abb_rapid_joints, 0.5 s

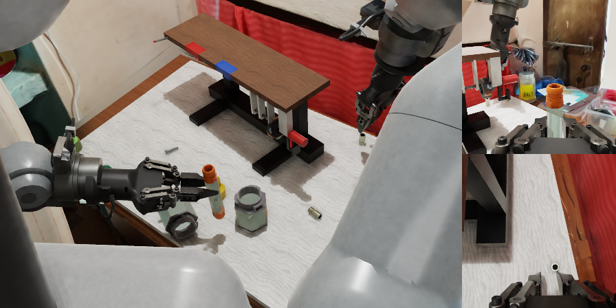R joints 72 66 -146 79 107 -24 -40, 588 -294 94, 18 18 -97, 73 -69 0, 22. L joints 154 29 -95 -115 -68 -11 20, 380 -40 152, 15 -97 -21, -99 -15 1, 20. Camera -123 -199 736, 69 16 -70, 12 -99 -12
T_ROB_R: MoveAbsJ [71.7,65.6,-146.1,79.1,107.1,-24.1,-39.6], vmax, fine, tool0;
T_ROB_R: g_MoveTo 21.7;
T_ROB_L: MoveAbsJ [153.6,29.2,-95.3,-115.5,-68.2,-10.8,20.0], vmax, fine, tool0;
T_ROB_L: g_MoveTo 19.9;

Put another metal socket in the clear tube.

T_ROB_R: MoveAbsJ [69.5,65.7,-145.7,76.5,108.0,-24.5,-39.5], vmax, fine, tool0;
T_ROB_R: g_MoveTo 22.8;
T_ROB_L: g_MoveTo 7.0;
